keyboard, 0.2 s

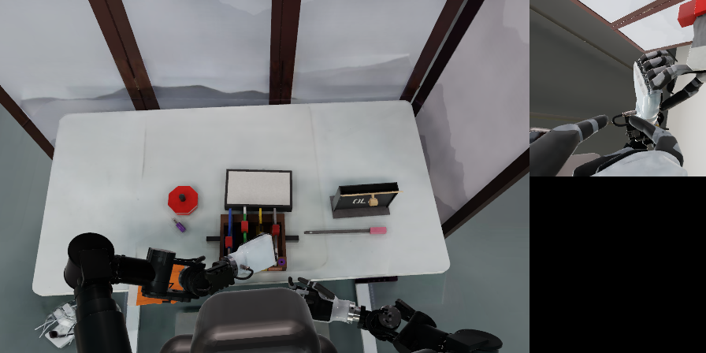R 95 1106 247, -56 -67 50, -68 71 19, 23, tips -29 132 183, -35 171 192, -34 130 137, -57 132 135, -75 133 133. L 12 1165 331, 1 96 29, 100 -2 3, 5, tips 45 135 178, 51 158 186, 48 129 136, 70 131 131, 89 132 128. Camera 1275, 2 90 43, 100 -2 0

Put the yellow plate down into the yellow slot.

R> z5 L> d1 r1 x5
